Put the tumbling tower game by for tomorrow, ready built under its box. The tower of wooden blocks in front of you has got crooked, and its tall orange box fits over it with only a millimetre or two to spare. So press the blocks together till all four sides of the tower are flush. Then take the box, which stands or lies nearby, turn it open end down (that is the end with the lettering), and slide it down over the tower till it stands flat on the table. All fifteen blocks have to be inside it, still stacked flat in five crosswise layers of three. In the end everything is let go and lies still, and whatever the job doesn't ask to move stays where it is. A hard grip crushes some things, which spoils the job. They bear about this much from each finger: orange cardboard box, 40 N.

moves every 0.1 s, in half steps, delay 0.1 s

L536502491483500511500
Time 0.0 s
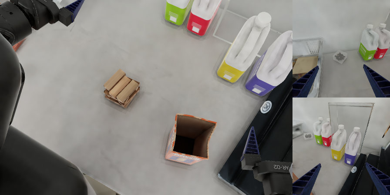C573 R574650283508526596600496493104e534589173 L450650379559524577580499440104e379647273

L570504482467500524500
L595484474464502523500e601516614
L596490469462500526500e602494637
L588508457460502532500
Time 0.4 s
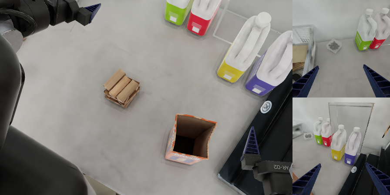C573 R574650283508526596600496493104e534589173 L462653375551553568581498442104e393649285

L583522446459502530500
L565546438459500530500e580464569
L552564431459502530500e553468551
L532582427467504524500
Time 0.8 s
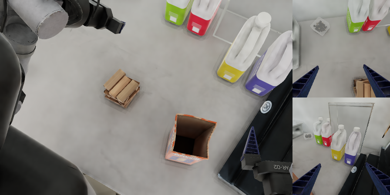C573 R574650283508526596600496493104e534589173 L478662361533583544582498442104e413643305

L517546451479500515500
L507548447475498522500e441416665
L505560419464496530500e457404675
L480584405460496545500e497412625
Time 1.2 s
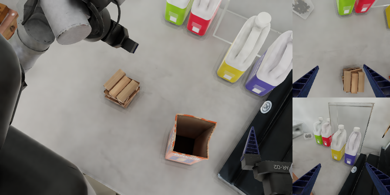C573 R574650283508526596600496493104e534589173 L485672346527593527581493441104e414637315

L470576407464496543500e527440558
L486550415471500531500
L497528432478500518500
L496516448484500513500
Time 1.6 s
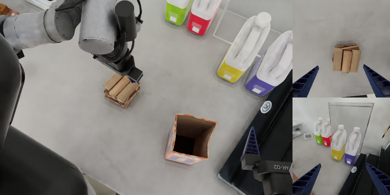C573 R574650283508526596600496493104e534589173 L481684330505600505583499444104e417627327

L496506475493500508500e511486508
L499502494e504490507
hold
hold
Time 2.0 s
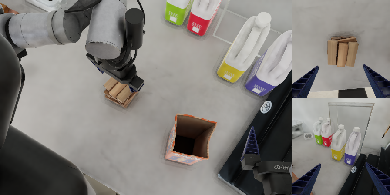C573 R574650283508526596600496493104e534589173 L480685325500600500583500444104e419626327

hold
L506524499500498500500
L513548498500496500500
L504560495
L498562496e493496508
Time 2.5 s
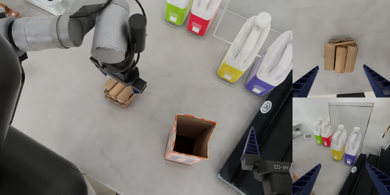C573 R574650283508526596600496493104e534589173 L482693325500600501583500445104e420627326

L496568497e494494510
L494570505
L496550500
L496542497
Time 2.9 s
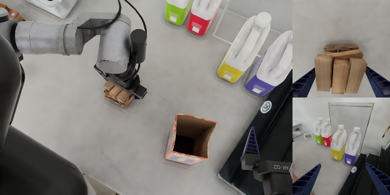C573 R574650283508526596600496493104e534589173 L482705324500600500584500445104e420627325

L500546500e505500497
L495532498e503498501
L496508502
L501500502500500500467
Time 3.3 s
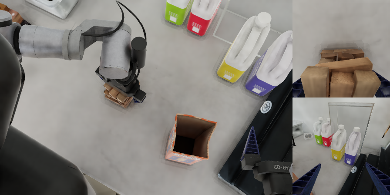C573 R574650283508526596600496493104e534589173 L481711324500600500583500445104e420628325

L500500500500500500467
L502498499500500500481
L502498499500500500494
L502500499500500500527
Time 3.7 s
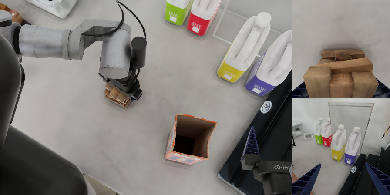C573 R574650283508526596600496493104e534589173 L481711324500600500584501445077e420627325

L502500499500500500527
L512500519500500500517
L525500539e529474508
L517500529e522478507
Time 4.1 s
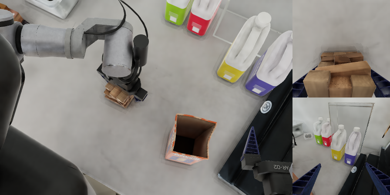C573 R574650283508526596600496493104e534589173 L484711328500600500583500445103e422626325

L502500513
L499502498500500500467
L500500500500500500467
L500500500500500500481
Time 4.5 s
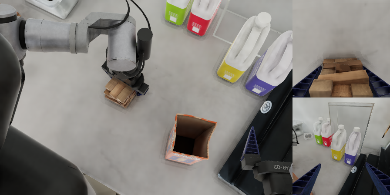C573 R574650283508526596600496493104e534589173 L485711329500600500584500445077e424624326

L500500500500500500494
L500500500500500500527
L500502500500500500527
L483502475500500500517
